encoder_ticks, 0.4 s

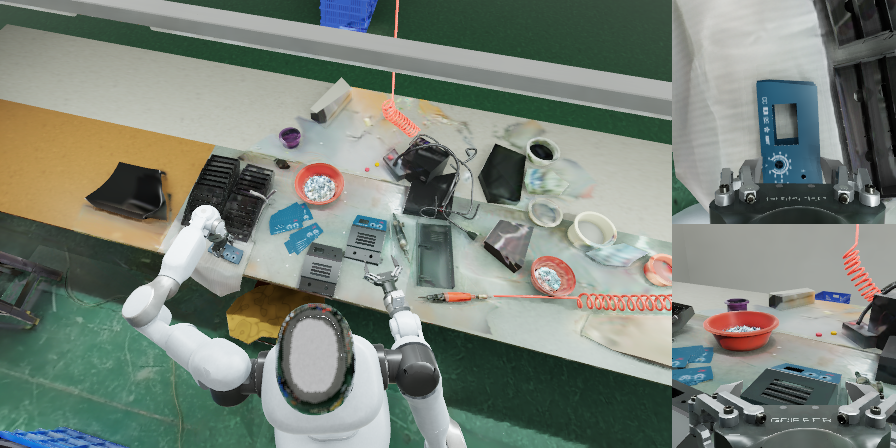R joints -105 72 31 128 12 -14 -1, 422 -215 154, 95 16 -27, 17 -98 2, 102. L joints 9 -34 39 -72 -159 13 -77, 535 403 44, 5 5 -100, 86 -51 2, 61. Camera -82 -32 1408, 47 -2 -88, -6 -100 -1
855,2863,2399,3501,2187,1884,2031,102,2153,1660,2491,1228,235,2196,1166,61

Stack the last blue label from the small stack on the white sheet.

855,2863,2399,3501,2187,1884,2031,102,2164,1650,2487,1247,242,2191,1179,55
